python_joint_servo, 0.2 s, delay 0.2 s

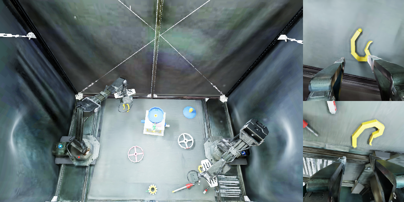R joints 43 -13 49 8 66 25, -144 -360 69, 7 -25 -97, 96 26 0, 39. L joints 58 30 -11 168 -81 -46, 357 196 67, -25 -7 -96, -29 96 1, 39. Camera -230 48 1236, 46 -3 -89, 0 -100 3
right.servo_j([0.756, -0.225, 0.861, 0.140, 1.150, 0.433])
right.gripper.move(0.039)
left.servo_j([1.021, 0.532, -0.189, 2.938, -1.422, -0.811])
left.gripper.move(0.039)

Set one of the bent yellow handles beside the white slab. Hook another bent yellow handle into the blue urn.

right.servo_j([0.775, -0.153, 0.919, 0.155, 1.016, 0.437])
right.gripper.move(0.029)
left.servo_j([1.005, 0.562, -0.144, 2.933, -1.340, -0.783])
left.gripper.move(0.030)
